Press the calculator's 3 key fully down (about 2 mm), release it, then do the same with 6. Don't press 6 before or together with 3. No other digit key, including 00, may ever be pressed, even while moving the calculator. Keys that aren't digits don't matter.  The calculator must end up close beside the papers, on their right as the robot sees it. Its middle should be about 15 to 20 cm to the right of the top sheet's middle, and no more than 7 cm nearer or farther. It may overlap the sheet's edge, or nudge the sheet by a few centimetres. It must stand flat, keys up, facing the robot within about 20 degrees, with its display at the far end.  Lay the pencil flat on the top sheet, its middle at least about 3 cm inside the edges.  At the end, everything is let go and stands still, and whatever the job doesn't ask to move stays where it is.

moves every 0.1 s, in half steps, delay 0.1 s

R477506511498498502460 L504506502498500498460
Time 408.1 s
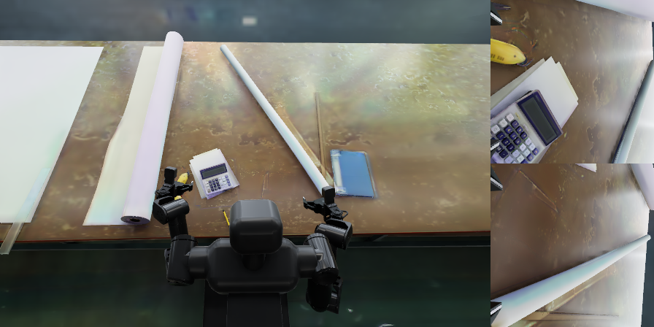C560 R590797376477557579596500528108e582792261 L426800399522560577597498475108e441796289

R455512519496494504460 L510510505496498494460
R440512527498492504461 L514514507496498494460
R440514527498494502481 L514512509496498494480
R438514526496492504493e512504529 L514514507496498494493e492498504
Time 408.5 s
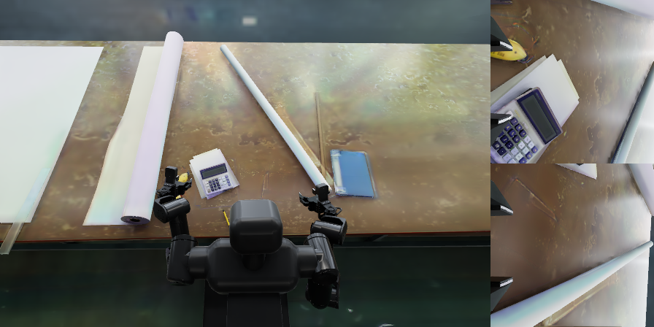C560 R580800380473558577595502531062e582793265 L428803400523561576597494476062e442796290

R438514526496492504500e516504531 L514512507496498494500e490498501
R444512527496492502500 L508514504496498494500
R438514524496492504500 L512514507496498494500
R440512527498492504500 L512514507496498494500
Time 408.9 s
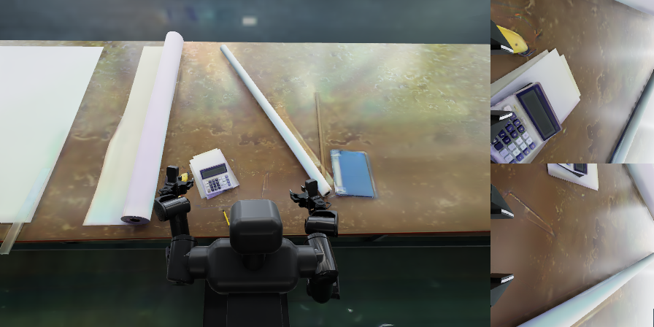C560 R568803385468560573593506536061e583794271 L430805401524561575597489478061e441796291

R440512527498494504500 L514512507496498494500
R440514527496494504500 L514514507496498492500e496498504
R438512526496492506500e496504538 L514514507496498492500e494498504
R440512527496494504500e498502538 L506514504496498496500
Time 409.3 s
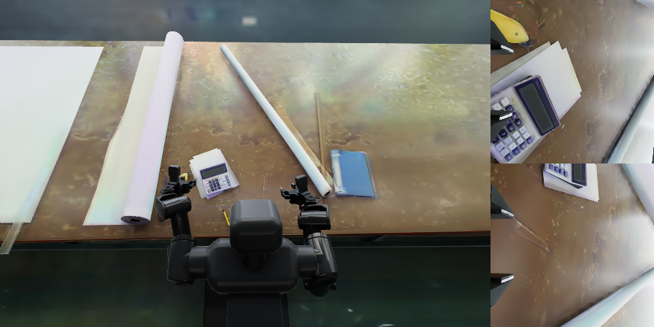C560 R556806390463561570591510540061e580795278 L433808402527562574596483479061e443796293

R444512525496494504500 L510514507496498494500
R440512525498492504500 L514514507496498492500
R440514527498492504500 L514512507496498494500
R438514526496492504500 L512512507496498494500
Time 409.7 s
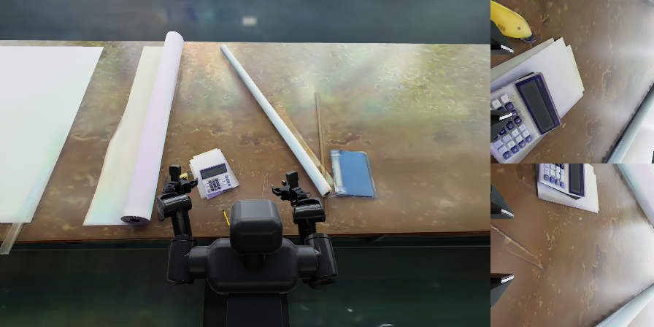C560 R545809395458562567589513544061e578796285 L435810404528562573596479481061e444796294

R440512527496494504500 L512514507496498494500e496498506
R438510526498494504500 L514514507496498492500e496498506
R438512526498492504500e494496538 L506514504494498494500
R440512527496492504500e500494540 L508514506494498494500
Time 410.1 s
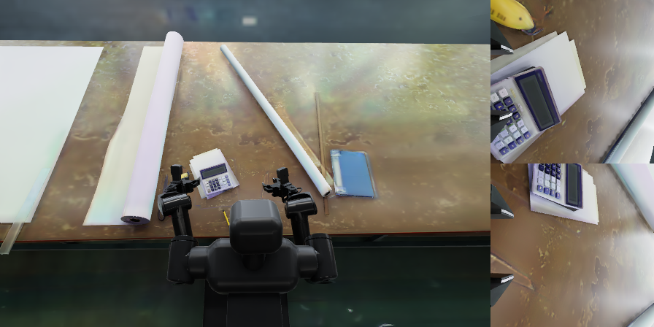C560 R533812400453562563586517547061e574796292 L437813405530563572595474483061e444796295

R446512527496494504500 L512512507496498494500
R442512527496494504500 L514514507496498494500
R438512524496492504500 L514514507496498494500
R440510527498492504500e494492540 L514514507496498492500
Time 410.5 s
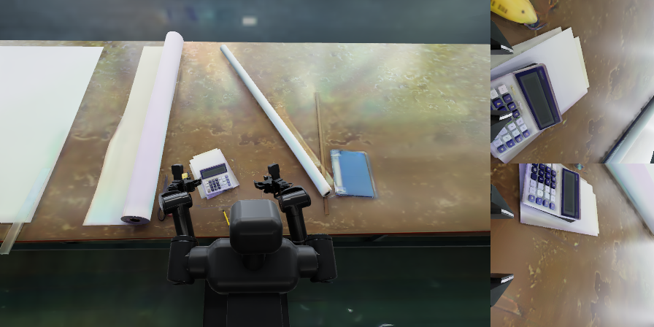C560 R522815405449563558584520551061e571795299 L440815406532563571594470484061e446795297

R440510527498494504500e498490540 L512512507496498492500e496498504
R444514527496494502500 L512514507496496494500e492498504
R442514527496492502500 L504514504496496496500
R438510524498492504500 L510514505496498494500
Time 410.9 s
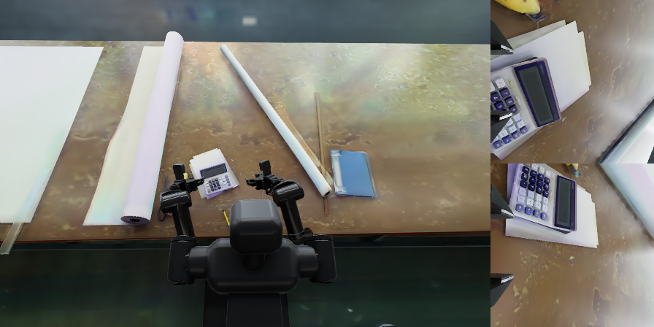C560 R511818410445564555581524554061e569793307 L442818408533563570593465487061e446795298

R440510525498494504500e494484542 L512514505496498492500
R438512524496494504500e497482546 L514514507496498492500
R446514527496492502500 L512512507496498494500
R444512527496492504500 L512512507496498494500e494498508
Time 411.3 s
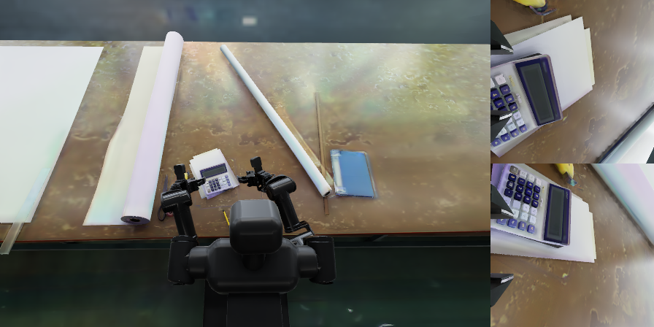C560 R499821415441563550578527556061e566789315 L444820409536563569591461489061e448795300

R440510525496494504500 L512512507496498494500e490498505
R445510523498494502500e493474546 L504514504494498496500
R455508521498494502500 L506512504496498496500
R467510518 L506508504498498496500
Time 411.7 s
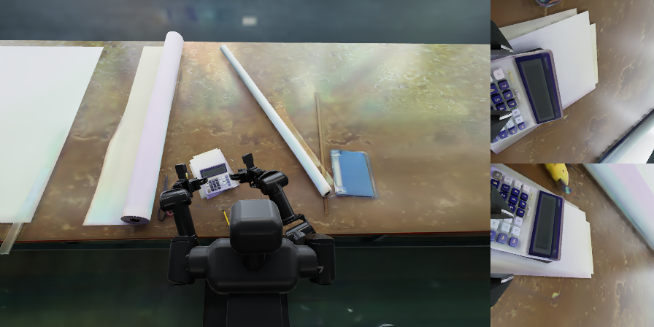C560 R489824419438563546575531559061e564786322 L446822410537564568590457491061e447795301

R479504509 L506504502
R480502505500496500500 L504502502498500498500e484498499
R481502509498496502500e510482527 L504504502e478498497
R481502509e512480529 L496508500498498500500
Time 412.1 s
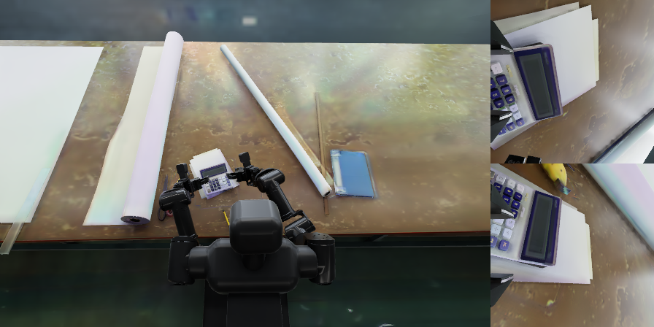C560 R483824421435562544573533560061e563783327 L448823411538563567589455492061e447795301

R491504512 L500506500
R490504505 L502504502
R488502505500498500500 L504504502500500498500e482498497
R488500505e511482523 L504504502e478498495
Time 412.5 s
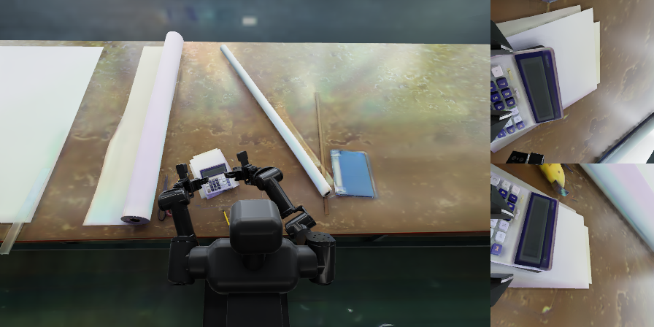C560 R482825422436563544573533560061e564780330 L449823411539563567588454492061e445795301

R488500505e515480525 L494508498498500500500
R498504506500498498500 L500504498
R498502502 L500502500
hold
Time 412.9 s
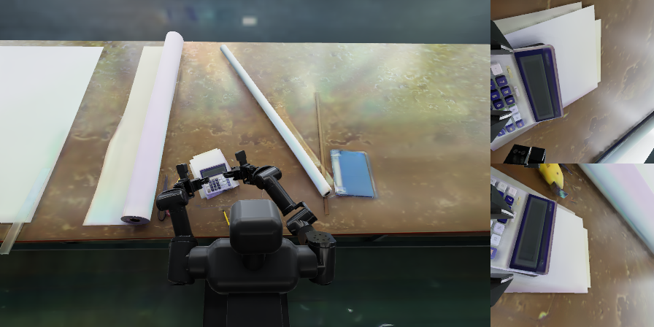C560 R480826423435563543572533561061e565778333 L448824411539563567588454492061e443794300

hold
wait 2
R498520500 L500520500
R496540498 L500540500498498500500
R494552494 L502552496
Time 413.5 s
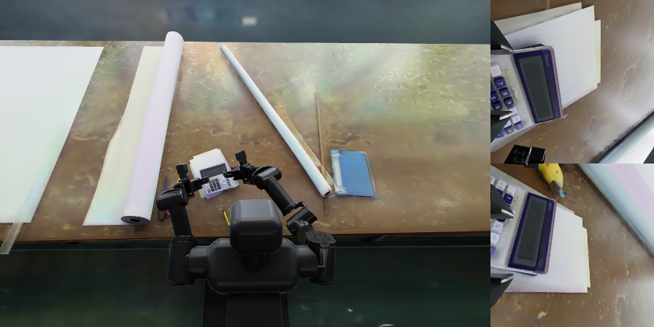C560 R480828424435562544572533561061e565778333 L448827411539563567588454493061e443795299

R492552492e498496506 L504552498e481502481
R492542492e504492508 L508540498e477500483
R500530498 L502532496
R492514498 L514514503
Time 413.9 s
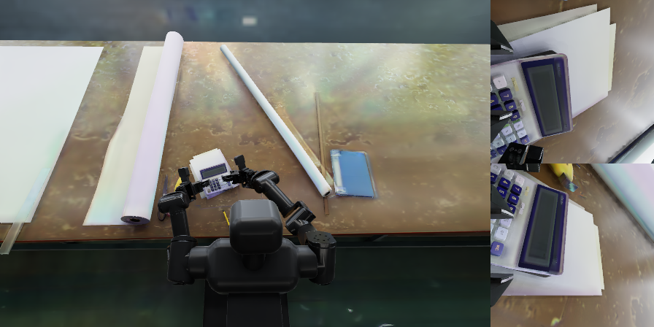C560 R479837422435563543572533561061e564777334 L449835412539564567588453493061e441795297

R482506493 L520506505
R477500491 L524502507e490498499
R479500491e497492510 L523500509e484498499
R479502491e499490512 L516504505
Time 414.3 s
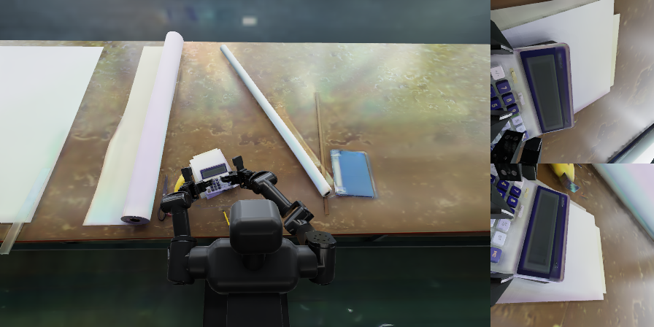C560 R475837421435562544573534560061e563777334 L452836413538564567589454494061e440795298

R477502489 L526500506
R479486489 L526486504
R481472487 L524472501e486496501
R481460489500494504500 L522460501502502494500e478496501
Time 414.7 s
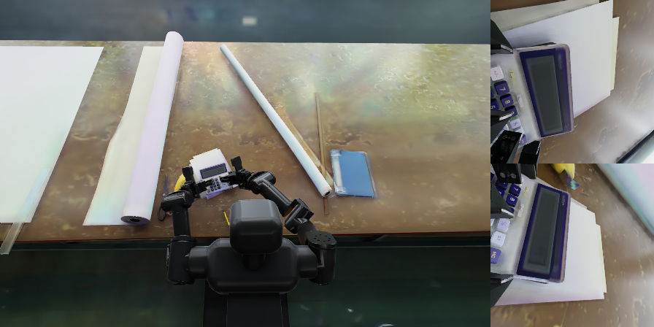C560 R475837421438564544574531559062e563775336 L452835413536566566589455496062e439794298

R477454491500494506500e517488513 L520458503504504496500
R479468491500496506500e511490511 L522472501502504496500
R479482489502496504500 L520482503502504496500
R479488487 L520490503502504496500
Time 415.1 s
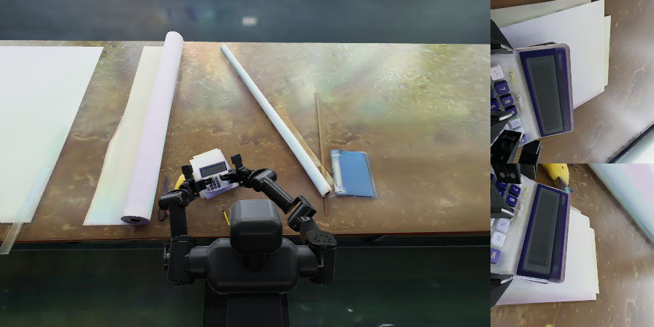C560 R475832422437564544574531560062e566774337 L452831413536565567589455496063e437794298

R481490487500496504500 L522492501502504496500
R481492487498496504500 L522492501502504496500
R479492487498496504500 L522492501502504496500
R479492487500496504500 L520492501502504496500
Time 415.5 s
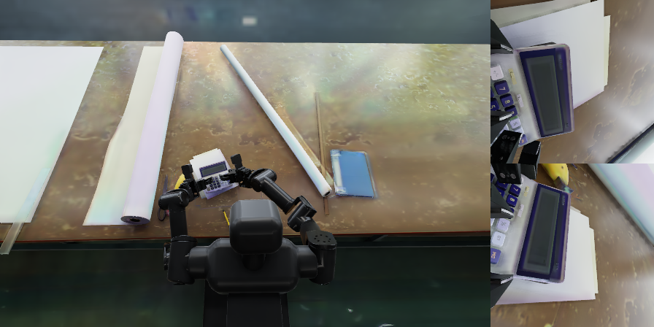C560 R475832422437564544574531560062e566774337 L452830413536565567589455496063e437794299

R479490489500496504500 L520492501502504496500
R479490489500496504500 L520492501502504494500
R500490500500496504500 L543492515502504494500
R523492513 L564494528502506496500
R539492522500498504500 L580492535502506496500
R539492524500500504500 L580490535502506494500e510492531
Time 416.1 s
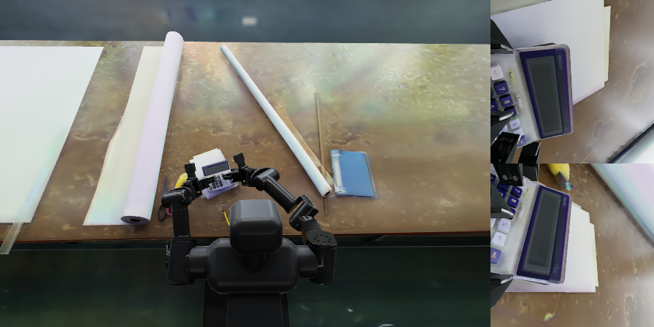C560 R482832425437564544574531560062e569773338 L458831417536566566590456495063e439793302

R537490524 L580490535502506494500e504490532
R535490522500500504500 L576492535502508496500
R535492524 L578490535502508496500
R537492524e519480515 L580490535502506494500
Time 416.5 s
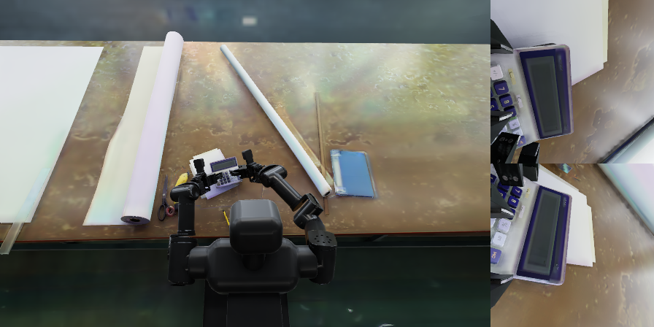C560 R493833431438564545575531558063e574771339 L469831424537566566589456494063e441791308

R537490524500500504500e519480515 L580488533502506494500e512488535
R537492524 L580490533502506496500e506484536
R533494522 L576492533502506496500
R535494522500498504500 L578490533502506496500
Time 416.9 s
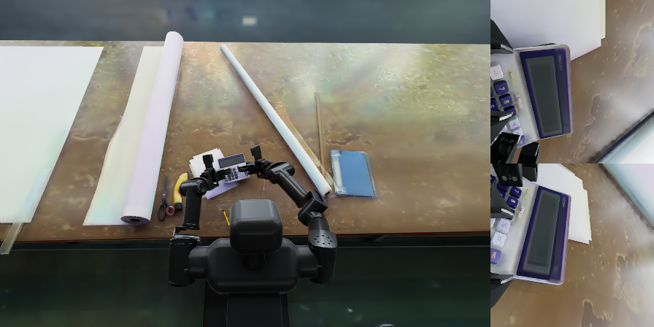C560 R504832437438564546575532557063e577768342 L480832431538565565589455492063e444789315

R537494524 L580490533502506496500
R535492524500500502500 L578488533502506496500e513478543
R535494526 L578490533502508494500e507474545
R529496524 L572494530502508496500
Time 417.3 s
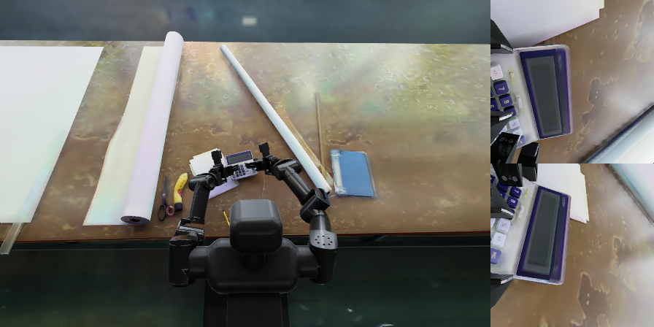C560 R515833443439564547577532556063e578765344 L492832437540565565589455491063e448786322

R511496513500498504500 L555492519500506496500
R500504506 L543498513
R496510506 L539506512e499484520
R492520502 L536516506e491488515
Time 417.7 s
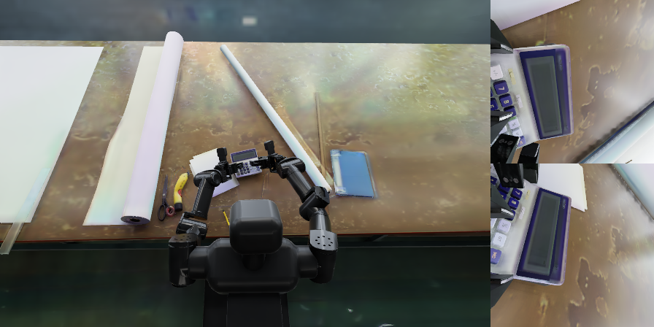C560 R522835447439564548577532555063e577763345 L498834441541565564588454490063e449782327

R476520495 L522518501
R470512492 L516510499
R466502492 L512498497
R461496490 L506496492
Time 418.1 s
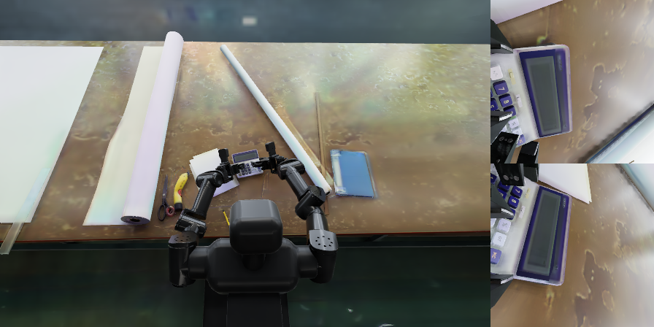C560 R522838447440564548577532555063e573762346 L498837441541565564588455489063e447781329

R457496487 L502496492e472498498
R459496488 L502496492e470494502
R459496486 L504498494
R461496486 L506496496
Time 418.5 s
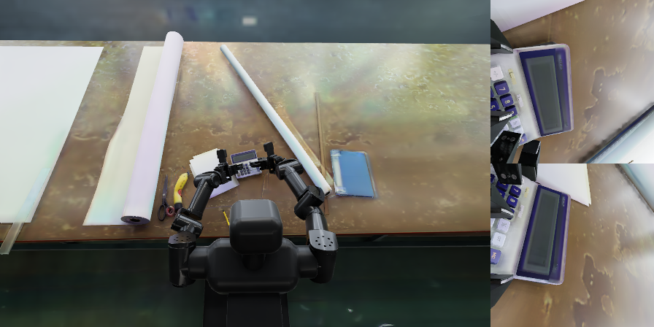C560 R519838447440564548577531555063e572763346 L495837440541565564588454489063e443781329

R461496486 L504494494
R463496486500496504500 L506494492
R467496488 L512494495
R471496490498496506500 L516494497e492496502
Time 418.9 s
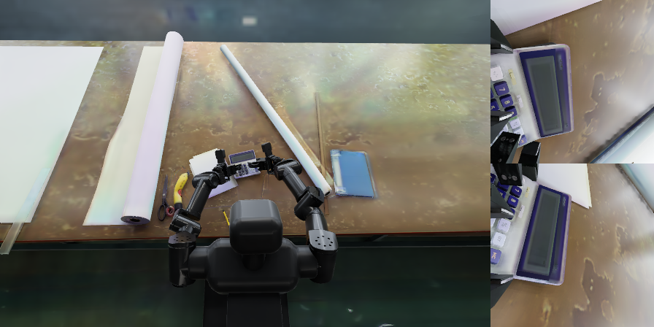C560 R517838446440564548577531555063e572763346 L493837440541565564589455489063e442781328

R475496490498496506500 L518494497e494496504
R475496490 L518494497
R475496490 L518494497
R475496490 L518494497
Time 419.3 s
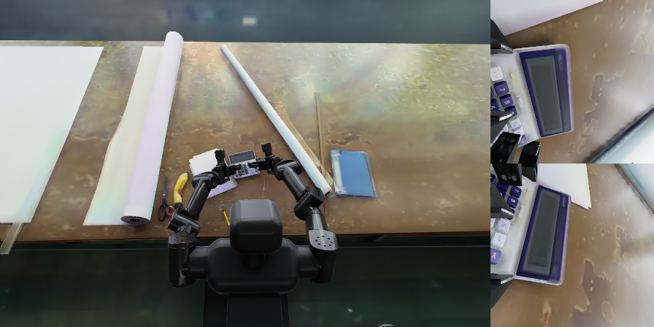C560 R517838446440564548577531555063e573763346 L493837440541565564588455489063e440780328

R475496490 L518494497
R475496490 L518494497
R494492496 L500490492
R516488501 L483488487
R528460504 L481464489502502498460
R534434504 L478448493502500500460
R537442492500504500540 L508456494502496506460
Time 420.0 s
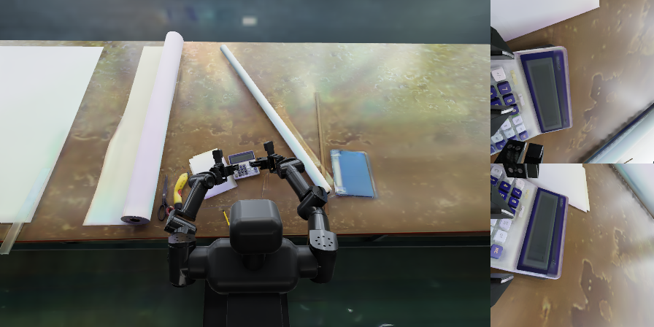C560 R521831446438563546576533556061e579763345 L490831437543564564588453488032e438781326

R543466479498508500540 L532476494499490512468
R550486469496510500536 L559492487499492510480
R550486469498508500517 L559500487499492510493e534506504
R544488471498506500506 L551506489499490512500e528500506
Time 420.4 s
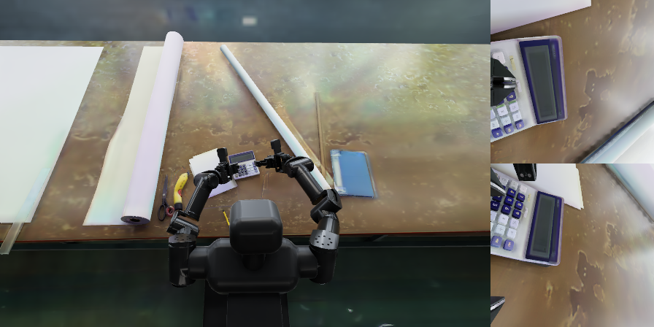C560 R530825441441564549579534551106e592764340 L497829436531568566592462496000e441782326

R538490474496506500500 L547504493499494510500
R529492480498506500500 L540500494500496508500
R519496489 L522500497
R517498489498502500500 L520500497500498502500
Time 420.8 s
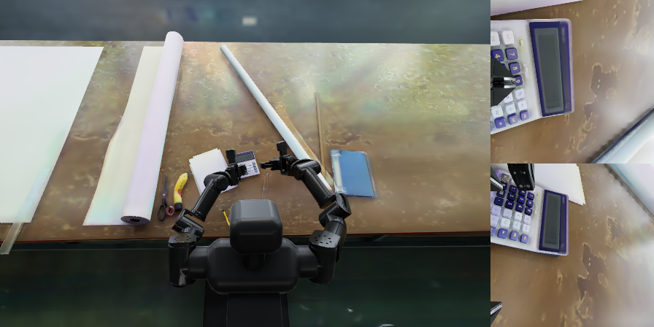C560 R536824438443565551581534548107e600765335 L504829435525570567594467499000e445782327

R515496489 L514502499500496504500e501492510
R517496491498504500500 L520500497500496504500e499490514
R514498493 L512500499502498506500
R512498493 L512500499
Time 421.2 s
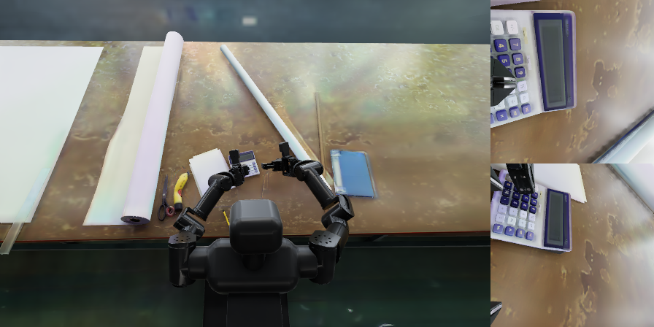C560 R538823436444566550582535546107e602765334 L506830434521571567595470502000e447781328

R512498493 L512500499500498502500
R510498493500502500500e505510488 L514500499500498502500
R512498493e505510488 L514500499500498504500e499490514
R506498496 L510500501e491488515
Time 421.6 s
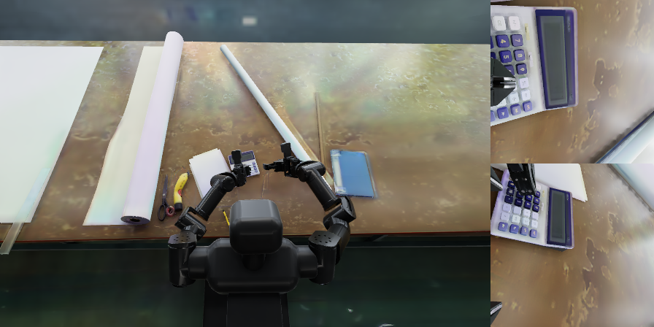C560 R540822435444565551582535545107e603765332 L509830434519572567596471503000e447781329

R502502498
hold
hold
hold
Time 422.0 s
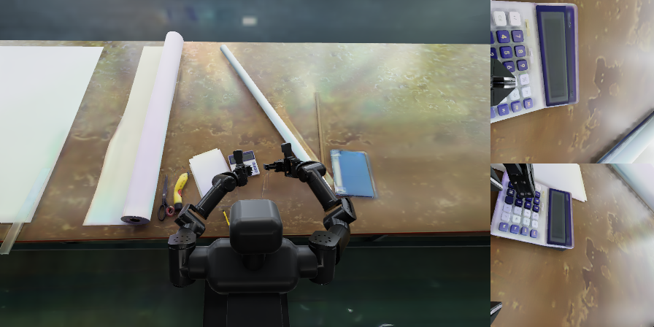C560 R541822435444565551582535545107e604766332 L509830434519571567596472503000e447780330

L498512500
L498522500
L500524498
L502520496
L506514496
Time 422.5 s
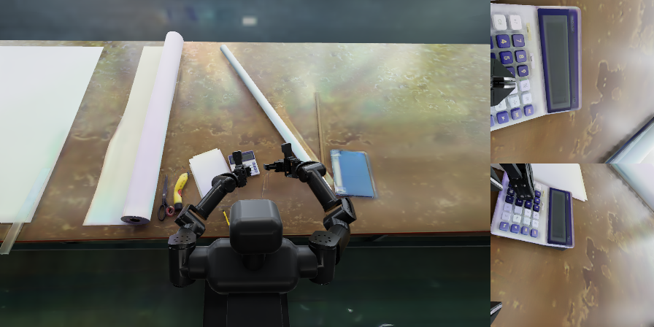C560 R541822435444565551582535545107e604766332 L508834435518571568596473503000e447780330

L506514496e492492508
L506512498e491490510
L498512502
L500512500
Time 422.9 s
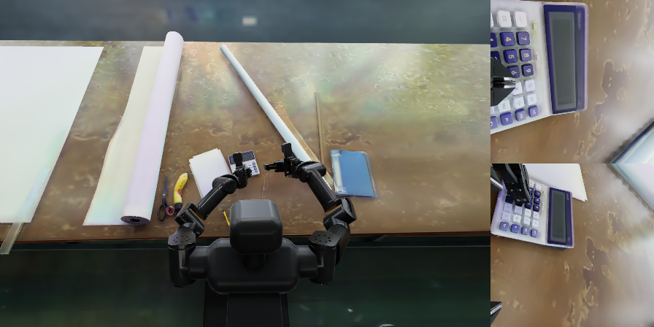C560 R541822435444565551582535545107e604766332 L508836434518571568596472503000e446779331

L502510498
L502508498
L502508496
L500508496
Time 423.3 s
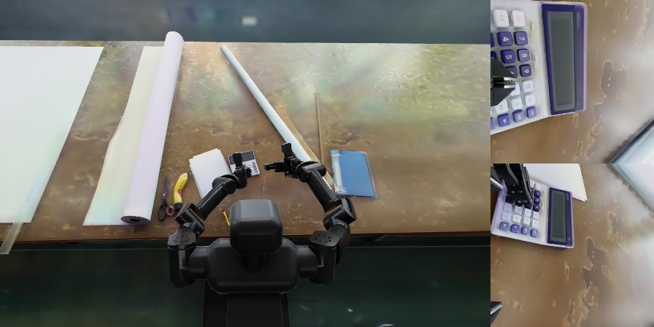C560 R541822435444565551582535545107e604766332 L509836435518571568596472503000e446779331

L500508496
L502508496
L502508496
L500508496
L500508494
L500498494
L500486494
L500482504
L499482514
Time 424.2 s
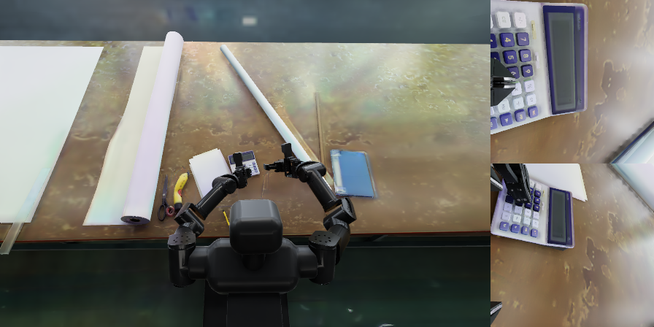C560 R541822435444565551582535545107e604766332 L508835434518572567596473503000e446778332

L497490520
L499498518
L501500514e497484518
L502504508e495486514
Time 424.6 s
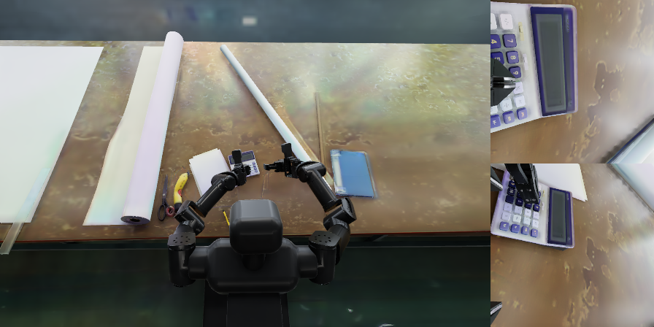C560 R541822435444565551582535545107e604766332 L508834438519572567596472504000e446777334

L498508506
L500510500
L502508500
L504510500
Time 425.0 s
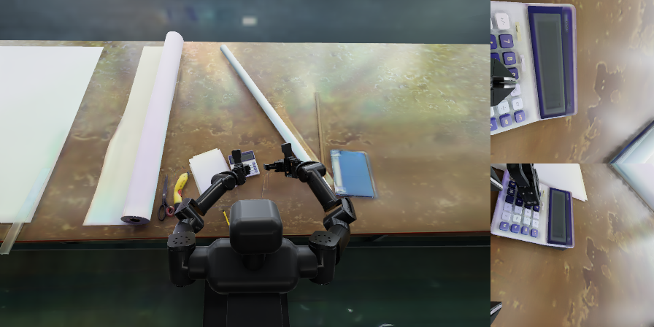C560 R541822435444565551582535545107e604766332 L507835439518572568596473503000e446775335

L504510498
L504506496
L504506496e496494506
L504506496e496494506
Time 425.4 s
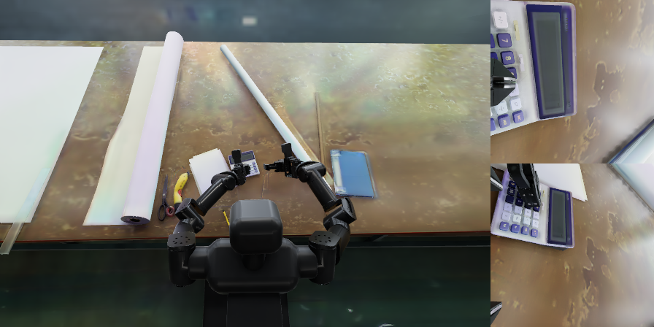C560 R541822435444565551582535545107e604766332 L508836439519571568596471504000e447775335

L500506496
L498506498
L500506496
L500504496
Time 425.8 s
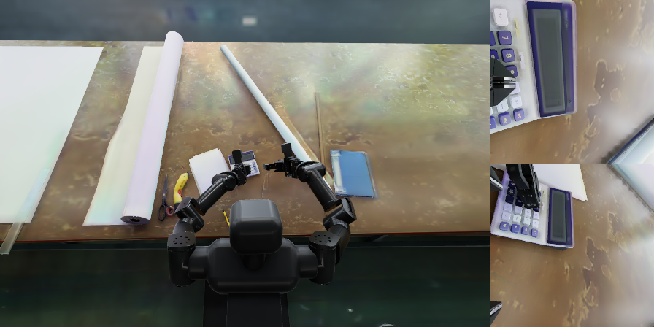C560 R541822435444565551582535545107e604766332 L508836439518571568596472503000e445775335

L500504496
L500504496
L498480492
L495454488498498500500
L490458471496496500500
L487474455496496502500
L483492441494496504500
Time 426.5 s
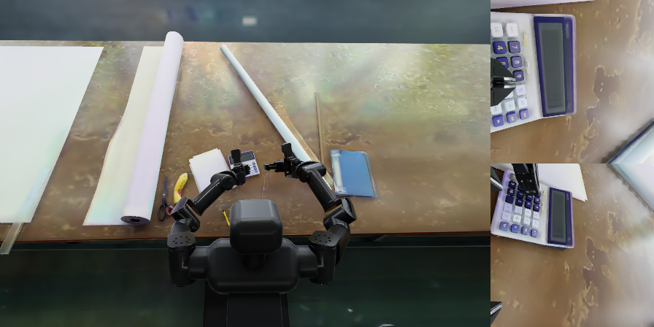C560 R541822435444565551582535545107e604766332 L504831432515574565597475507000e440776333

L486492439494494504500
L485490441494494502500
L485490441494494502500
L481490443494494502500
